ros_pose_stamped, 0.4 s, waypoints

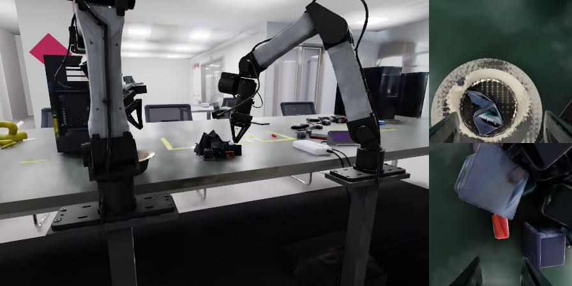R 304 -61 73, 5 21 -98, 95 -32 -2, 33. L 278 280 140, 27 -41 -87, -74 -67 8, 68. Camera -446 277 237, 92 -32 -22, -33 -94 0
right_pose: {position: {x: 0.3042, y: -0.0608, z: 0.0728}, orientation: {x: -0.808, y: -0.579, z: -0.082, w: 0.069}}
right_gripper: {position: 0.0326}
left_pose: {position: {x: 0.2782, y: 0.2795, z: 0.1397}, orientation: {x: 0.889, y: -0.382, z: 0.212, w: 0.138}}
left_gripper: {position: 0.0677}

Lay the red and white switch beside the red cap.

right_pose: {position: {x: 0.3085, y: -0.0443, z: 0.0308}, orientation: {x: -0.756, y: -0.641, z: -0.098, w: 0.089}}
right_gripper: {position: 0.0317}
left_pose: {position: {x: 0.2861, y: 0.2904, z: 0.1459}, orientation: {x: 0.888, y: -0.431, z: 0.143, w: 0.076}}
